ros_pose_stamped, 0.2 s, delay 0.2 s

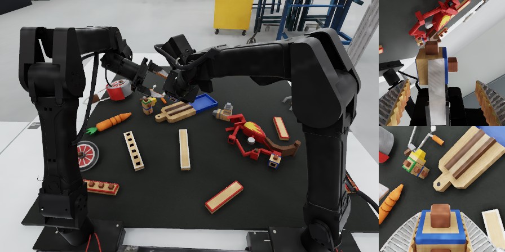R 393 74 195, 63 32 -71, -6 -89 -46, 31. L 399 117 224, -5 -89 -46, 76 -33 56, 59. Camera -195 -3 566, 75 4 -66, 4 -100 -1
right_pose: {position: {x: 0.3932, y: 0.0744, z: 0.1954}, orientation: {x: -0.918, y: 0.105, z: -0.318, w: 0.213}}
right_gripper: {position: 0.0311}
left_pose: {position: {x: 0.3987, y: 0.1167, z: 0.2244}, orientation: {x: 0.780, y: 0.346, z: -0.237, w: 0.465}}
left_gripper: {position: 0.0591}

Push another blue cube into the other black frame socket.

right_pose: {position: {x: 0.3916, y: 0.0715, z: 0.1942}, orientation: {x: -0.920, y: 0.107, z: -0.316, w: 0.204}}
right_gripper: {position: 0.0000}
left_pose: {position: {x: 0.3981, y: 0.1204, z: 0.2177}, orientation: {x: 0.775, y: 0.354, z: -0.249, w: 0.460}}
left_gripper: {position: 0.0587}
